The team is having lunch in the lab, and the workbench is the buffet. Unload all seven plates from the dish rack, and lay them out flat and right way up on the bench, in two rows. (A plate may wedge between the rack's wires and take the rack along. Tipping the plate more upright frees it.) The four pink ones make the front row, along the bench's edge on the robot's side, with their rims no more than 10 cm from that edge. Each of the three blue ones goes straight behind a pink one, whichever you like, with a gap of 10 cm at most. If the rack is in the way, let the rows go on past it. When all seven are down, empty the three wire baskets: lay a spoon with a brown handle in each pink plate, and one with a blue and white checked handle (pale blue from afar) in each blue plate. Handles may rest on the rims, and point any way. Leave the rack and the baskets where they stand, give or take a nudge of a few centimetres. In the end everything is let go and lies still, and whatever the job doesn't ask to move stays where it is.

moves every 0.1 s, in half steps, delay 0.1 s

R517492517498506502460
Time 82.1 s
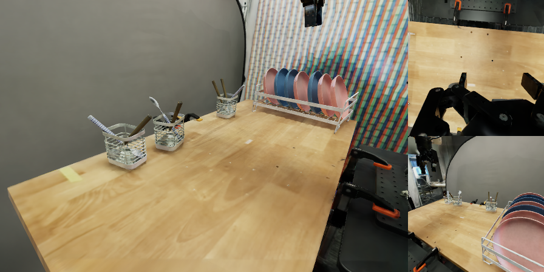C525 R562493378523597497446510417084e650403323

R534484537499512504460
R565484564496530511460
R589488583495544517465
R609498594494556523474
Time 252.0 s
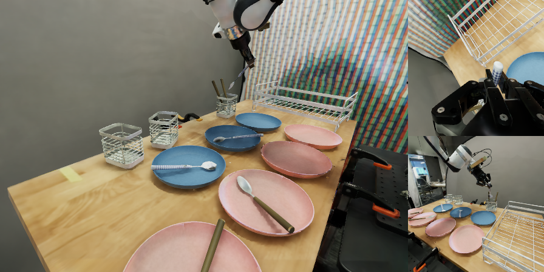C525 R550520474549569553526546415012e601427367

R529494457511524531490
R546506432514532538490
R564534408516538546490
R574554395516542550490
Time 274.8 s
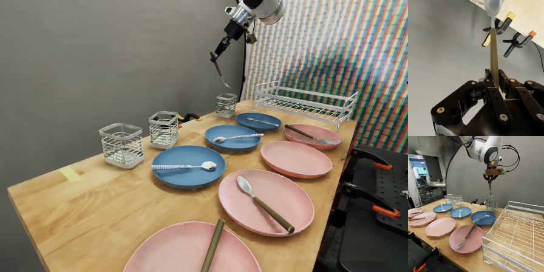C525 R508518485445583509484501401013e625441397

R503500493
R502500498
hold
hold
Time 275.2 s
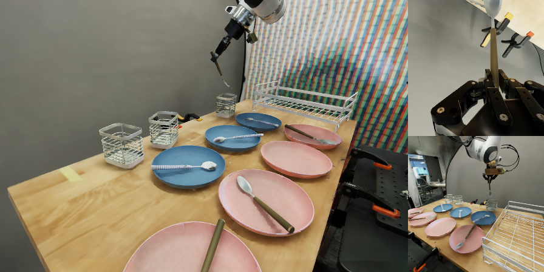C525 R508517484445583509485501401013e626440396

hold
R514506475497508494490
R530512448492516487490
R552528410486526476490
R570540385482534466490
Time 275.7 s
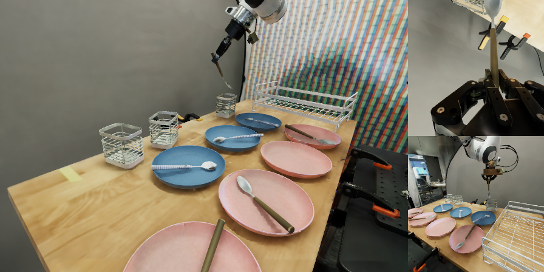C525 R510520479449586507480496402013e626436393

R587554364481540459490
R597562352478542455490
R603566347478544453490
R605566347480544453490
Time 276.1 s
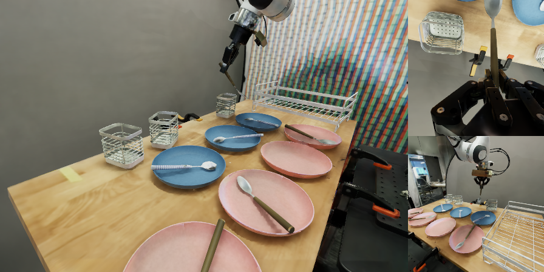C525 R522530457468595502460488409013e625426383

R601566350480544453490
R597568352480544453490
R594570355480542453490
R590572358480542455490
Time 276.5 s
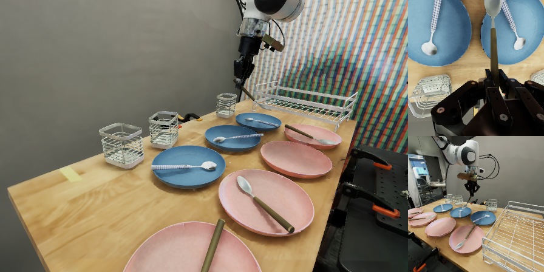C525 R536541433491599491437488423013e624419374

R587576362482540454490
R583578365482540454490
R576582372485534460490
R568586381489528467490
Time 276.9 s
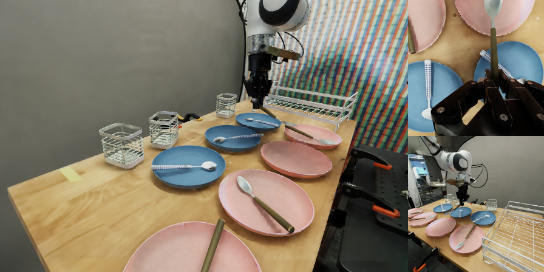C525 R550553411510597478420495440013e622417371

R555586402494516479490
R541588418498508488490e472512503
R520582446e471518511
R504576465
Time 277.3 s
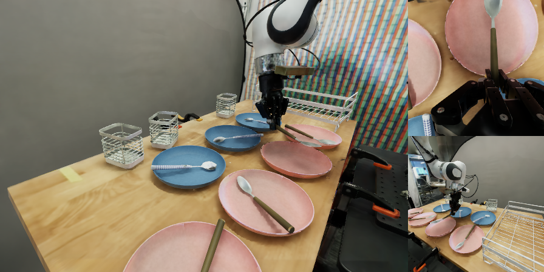C525 R561565396518594472415501447013e620418370

R489564484
R483556497
R478544504
R477534508504496501490
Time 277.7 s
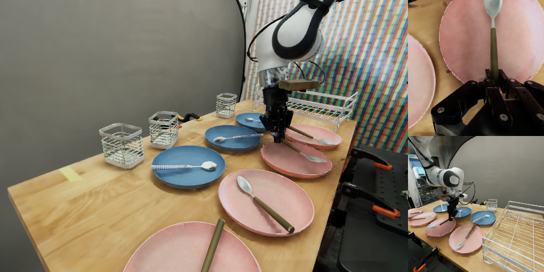C525 R562572393518594471414500448013e618420372

R477526508504494501490
R475520510506494501490
R476518512506494501490
R474516512506494501490
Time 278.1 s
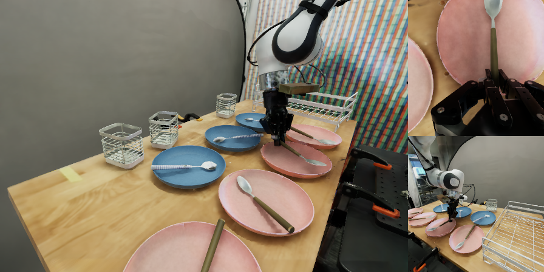C525 R563574393518594471414500449013e617421373

R476518512506494501518
R476520512506494501518
R476518512506494501517
R477516508504494501508
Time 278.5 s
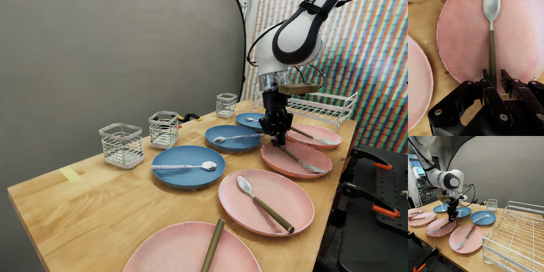C525 R562574393518594472415501448031e617421373

R479512509
R480512511
R480510511
R483510509
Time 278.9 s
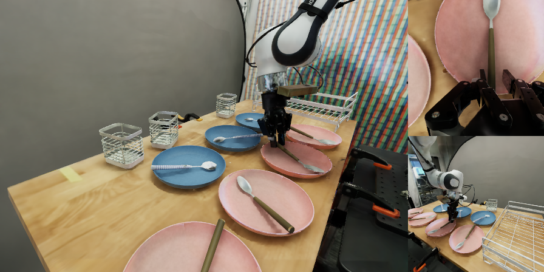C525 R561575394518595474415501447031e616422374

R488508504
R494504503
hold
hold
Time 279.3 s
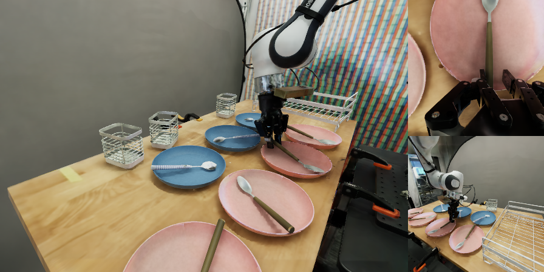C525 R559576394518595474416501446031e615423375

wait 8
R499476504
R495456509
R492422513
R492394511500500502500
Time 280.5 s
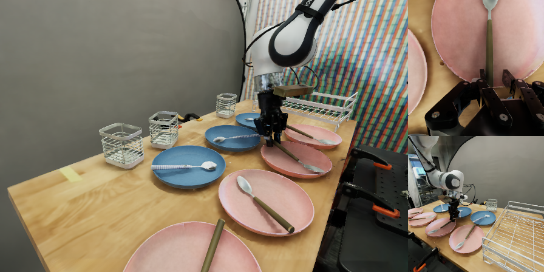C525 R559573396518595476416502446031e616421372

R491362508505502505540
R494340503508502509540
R500324498512500512540
R509318492517498515540
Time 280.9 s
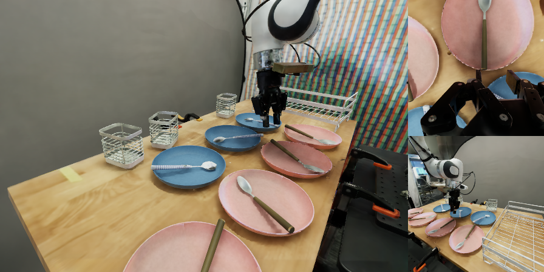C525 R555553400515597481415503448052e622413361

R518322487519496517533
R524326484519496515524
R525342482519496515515
R524356484516498514506
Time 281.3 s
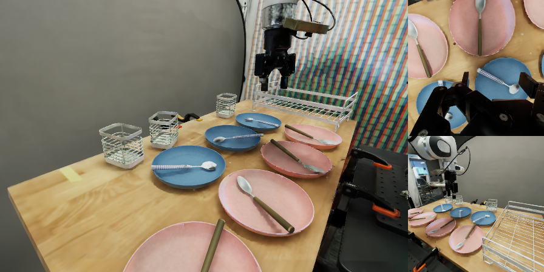C525 R554527401507599492415502448085e630405340

R521380482514496512500
R519400483510496511500
R515440483504496510500
R514472484499496506500
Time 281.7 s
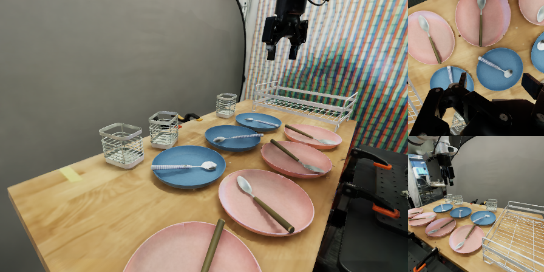C525 R555509401502600502415503448085e636403325

R512496484495496505500
R508506485492496503500
R504508485492496503500
R502504486492496503500
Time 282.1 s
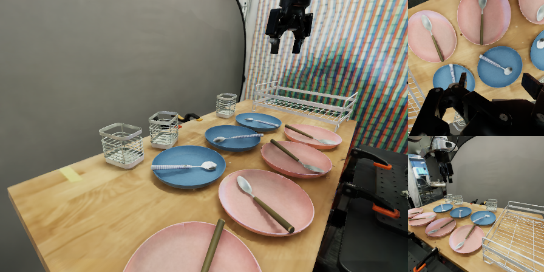C525 R556509400502600502415502448085e638403321

R502502489494498503500
R503500493
R503498495
R502498498
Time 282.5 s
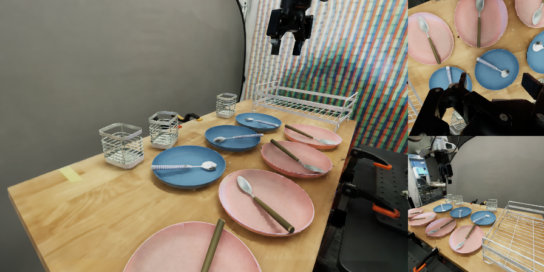C525 R556509399500600499415500447085e638403321

hold
hold
hold
hold
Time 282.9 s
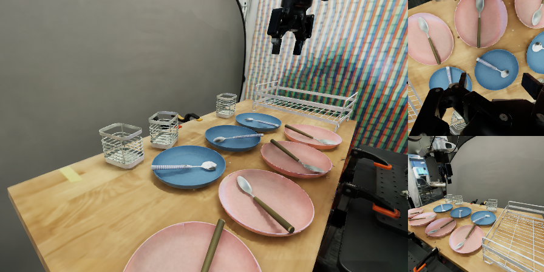C525 R556509399500600499415500447085e638403321

hold
hold
hold
hold
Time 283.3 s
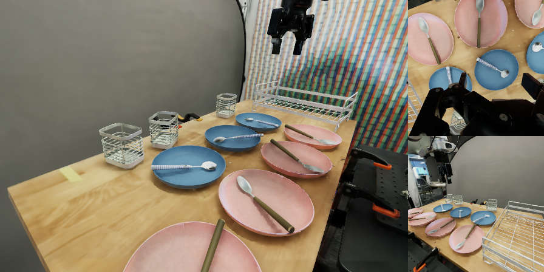C525 R556509399500600499415500447085e638403321

hold
hold
hold
hold
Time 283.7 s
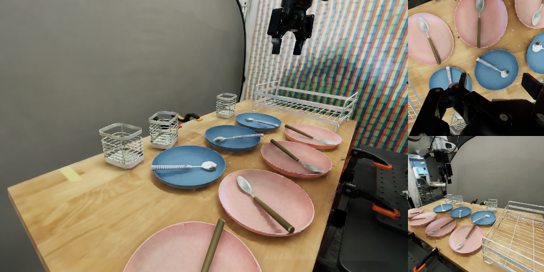C525 R556509399500600499415500447085e638403321

hold
hold
hold
hold
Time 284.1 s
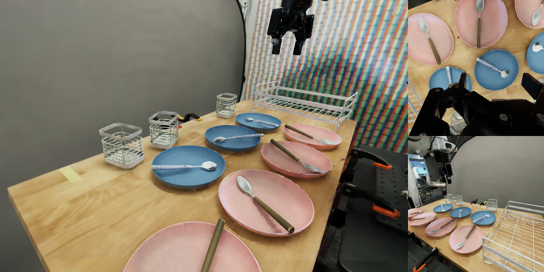C525 R556509399500600499415500447085e638403321

done
